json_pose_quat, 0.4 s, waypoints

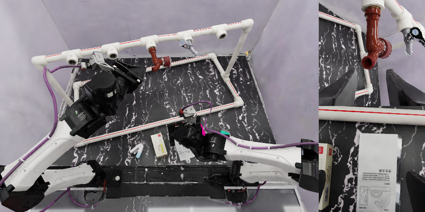R 185 -64 112, 77 29 -58, 31 -95 -6, 91. L 290 95 395, 96 -24 -11, -5 -56 82, 34. Camera -121 22 852, 51 1 -86, 0 -100 -1
{"right": {"position": [0.185, -0.064, 0.112], "rotation": [0.098, -0.878, -0.128, -0.450], "gripper": 0.091}, "left": {"position": [0.290, 0.095, 0.395], "rotation": [0.383, 0.695, 0.267, 0.547], "gripper": 0.034}}

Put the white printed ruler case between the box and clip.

{"right": {"position": [0.180, -0.076, 0.118], "rotation": [0.070, -0.885, -0.137, -0.440], "gripper": 0.092}, "left": {"rotation": [0.382, 0.696, 0.266, 0.547]}}
